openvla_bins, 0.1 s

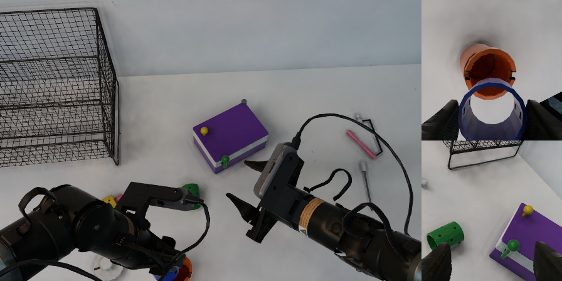R 55 69 672, -64 -28 71, 50 -86 11, 56. L -84 188 636, 30 47 83, 91 11 -40, 43. Camera 783, 0 -49 -87

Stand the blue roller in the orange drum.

128 128 128 128 128 128 145 132 130 130 136 128 150 94
